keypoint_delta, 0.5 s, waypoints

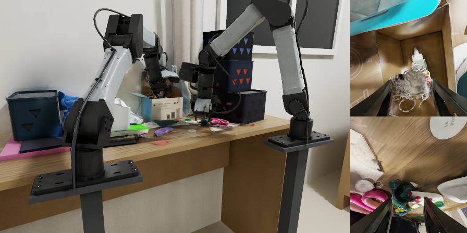R 111 220 909, -1 96 28, -99 -5 14, 48. L -69 147 1025, 15 89 43, 34 37 -87, 59. Camera 251, 0 23 97, 100 0 0

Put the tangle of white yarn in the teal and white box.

R497504500506501498497501499 L496519510496493515505507484
